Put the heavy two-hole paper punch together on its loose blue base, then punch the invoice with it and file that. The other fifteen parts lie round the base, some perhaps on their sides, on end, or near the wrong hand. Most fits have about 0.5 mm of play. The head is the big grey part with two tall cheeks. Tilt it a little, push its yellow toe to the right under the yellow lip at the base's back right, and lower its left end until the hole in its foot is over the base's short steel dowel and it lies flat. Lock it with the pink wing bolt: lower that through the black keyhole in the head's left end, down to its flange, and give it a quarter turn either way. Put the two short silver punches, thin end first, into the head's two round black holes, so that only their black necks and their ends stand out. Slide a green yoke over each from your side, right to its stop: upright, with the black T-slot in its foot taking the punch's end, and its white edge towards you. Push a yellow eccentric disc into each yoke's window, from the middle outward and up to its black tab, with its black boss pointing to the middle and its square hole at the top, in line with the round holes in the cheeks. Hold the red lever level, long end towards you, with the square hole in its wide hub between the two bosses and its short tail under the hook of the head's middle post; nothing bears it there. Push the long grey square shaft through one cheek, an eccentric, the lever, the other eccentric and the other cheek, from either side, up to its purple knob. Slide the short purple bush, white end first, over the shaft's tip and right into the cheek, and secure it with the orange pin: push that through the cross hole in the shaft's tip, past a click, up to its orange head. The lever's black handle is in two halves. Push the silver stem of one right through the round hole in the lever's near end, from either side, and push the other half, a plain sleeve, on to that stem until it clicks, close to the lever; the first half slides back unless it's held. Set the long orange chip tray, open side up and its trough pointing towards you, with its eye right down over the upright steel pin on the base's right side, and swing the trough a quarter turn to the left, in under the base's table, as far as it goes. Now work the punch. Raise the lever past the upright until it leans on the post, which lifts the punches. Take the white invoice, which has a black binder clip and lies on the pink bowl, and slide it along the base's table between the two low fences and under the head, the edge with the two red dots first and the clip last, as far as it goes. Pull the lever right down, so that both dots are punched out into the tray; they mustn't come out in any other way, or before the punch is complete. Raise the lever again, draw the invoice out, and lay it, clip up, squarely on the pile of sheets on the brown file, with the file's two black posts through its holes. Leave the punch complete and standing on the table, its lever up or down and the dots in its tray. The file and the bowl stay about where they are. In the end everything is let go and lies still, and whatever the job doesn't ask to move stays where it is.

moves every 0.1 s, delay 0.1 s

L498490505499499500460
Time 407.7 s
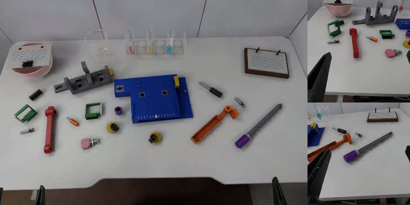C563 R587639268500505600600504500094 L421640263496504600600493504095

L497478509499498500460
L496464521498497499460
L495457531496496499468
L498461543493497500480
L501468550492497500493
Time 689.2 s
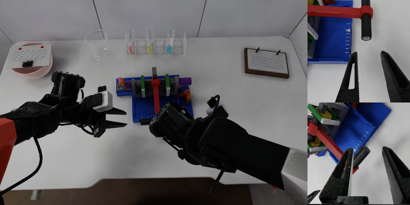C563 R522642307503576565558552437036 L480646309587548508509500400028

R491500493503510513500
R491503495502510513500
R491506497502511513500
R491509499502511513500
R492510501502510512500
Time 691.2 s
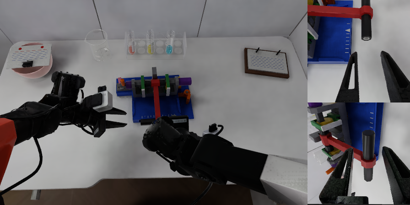C563 R515649307495571570505570429036 L480646309587548508509500400028

hold
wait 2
R501502503
R502504505
R502508508
R503511509
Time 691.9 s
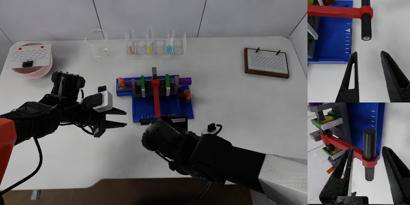C563 R514649309494571571504571429036 L480646309587548508509500400028

R503512509
R503508505
R502506504
R502506505
R502508506
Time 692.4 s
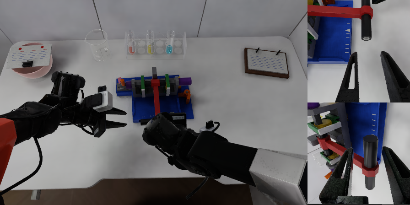C563 R514652312494571571504571429036 L480646309587548508509500400028

R503508505
R502506504
R502505503
R502504502499499499473
R502503501499499499473
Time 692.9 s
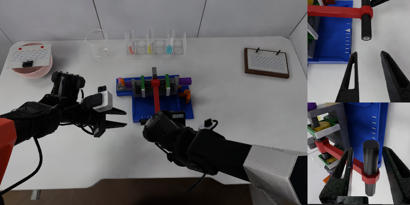C563 R514654313494571570504570429025 L480646309587548508509500400028

R503502501499500499484
R503501501500500499492
R503501501500500499492
R502501501500500499492
R502501501
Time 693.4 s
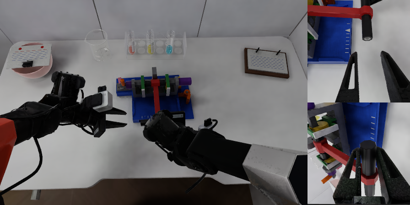C563 R514655313494571570505570429017 L480646309587548508509500400028

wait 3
R501492500501501500490 L492500505500496500509
R500484500502501500490 L485500509500492499509
R499474502504500501490 L474500516501487499505
R496466504506499502490 L468500520502484499500
R496469503505500503490 L474499516501487499500
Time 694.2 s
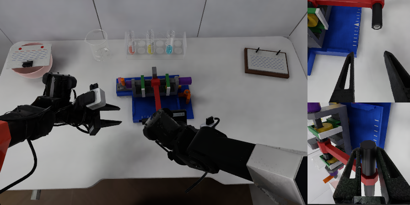C563 R515650314496570571507571430017 L473646314586547521523500403036

R496469507505500503490 L473499516501487499500
R497467510506500502490 L469500519502485499500
R498471510506501503490 L473500516501487500500
R498471513506501503490 L472500516501487500500
R498472516505501502490 L469499519502485499500
